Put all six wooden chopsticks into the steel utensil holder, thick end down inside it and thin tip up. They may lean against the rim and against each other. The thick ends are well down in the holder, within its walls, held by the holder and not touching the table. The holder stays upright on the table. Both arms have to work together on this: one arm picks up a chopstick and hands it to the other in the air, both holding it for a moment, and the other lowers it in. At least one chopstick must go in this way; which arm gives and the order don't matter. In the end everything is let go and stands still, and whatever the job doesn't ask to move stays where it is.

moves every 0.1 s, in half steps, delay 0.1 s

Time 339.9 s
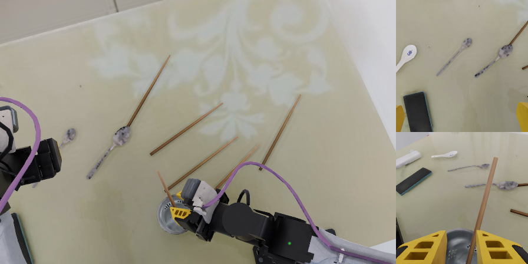C574 R487724273413538532540516590024 L418693292488590542597502523083

R543506503491516481500 L547528517484510498460
R547496511489520480500 L550536514480508497472
R553494517489524480500 L554540509476506497483
R561488519487528480500 L568546510471510498500
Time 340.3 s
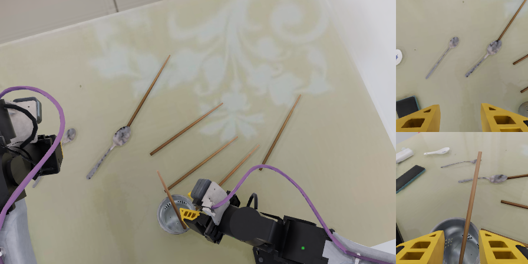C574 R493724274419545537548516586027 L428697298493592538599502512027

R568486525487530480500 L574552510469512500500
R575490529487532480500 L570550509471510500500
R580494533487532478500 L568544508473510501500
R584496534487532478500 L567544506474512503500
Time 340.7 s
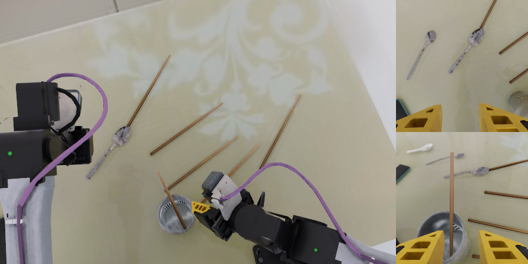C574 R500721277426550544559516579027 L440704301498596527600502502027

R584494534487532480500 L569542507474512503500
R585496532487530480500 L570536509478512504500
R585494530486528482500 L570534509481514503500
R582494525488522484500 L568534508481514503500
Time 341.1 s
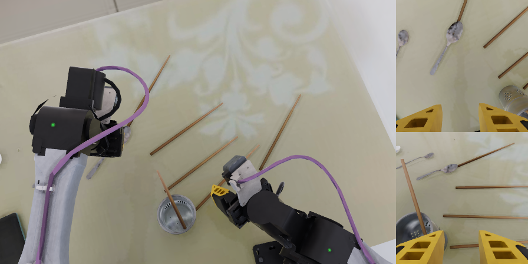C574 R511719285440557556574515565027 L453712305500599517600502491027

R578492519488518484500 L569534507481514503500
R574492516490514485500 L573536508482514503500
R570490515489512487500 L574536504482516503500
R569492515489512487500 L574536504482516503500
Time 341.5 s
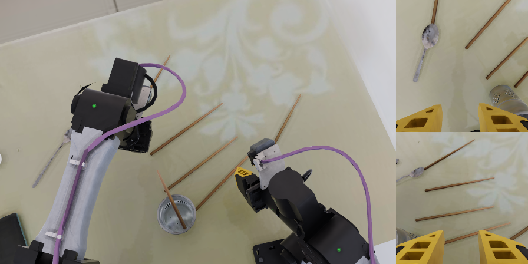C574 R527717294457562565588511547027 L467719308500600507598502479027

R564492516489510487500 L574538504484516504500
R560492515489508489500 L574540502486518505500
R560490517490508491500 L575542498487518503500
R534492503491500493500 L552526500491510502500
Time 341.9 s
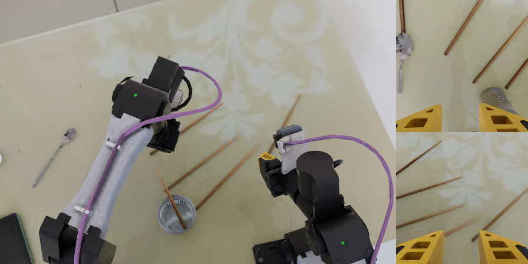C574 R538716300470566569594507534027 L478725309498600501595502469027

R532490505493498496500 L553528502494510500500
R537488508495502496500 L560530502492512500500
R559484520495512496500 L574540502491518502500
R560482523497512497500 L584550498491520502500
